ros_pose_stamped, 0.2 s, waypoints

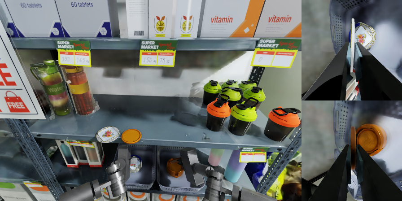R 581 -166 132, 70 27 -66, -62 -23 -75, 6. L 588 120 141, 69 -7 -72, -72 2 -69, 5. Base. Camera 62 2 823, 87 0 -50, 0 -100 0
right_pose: {position: {x: 0.5808, y: -0.1655, z: 0.1316}, orientation: {x: -0.749, y: 0.520, z: -0.231, w: 0.339}}
right_gripper: {position: 0.0062}
left_pose: {position: {x: 0.5877, y: 0.1199, z: 0.1406}, orientation: {x: -0.641, y: 0.671, z: -0.284, w: 0.242}}
left_gripper: {position: 0.0052}
base: {forward: 0.0000, left: 0.0000, turn_left: 0.000}

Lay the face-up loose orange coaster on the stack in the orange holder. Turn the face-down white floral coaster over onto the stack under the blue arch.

right_pose: {position: {x: 0.5808, y: -0.1655, z: 0.1296}, orientation: {x: -0.748, y: 0.521, z: -0.232, w: 0.339}}
right_gripper: {position: 0.0000}
left_pose: {position: {x: 0.5897, y: 0.1199, z: 0.1386}, orientation: {x: -0.641, y: 0.671, z: -0.284, w: 0.242}}
left_gripper: {position: 0.0000}
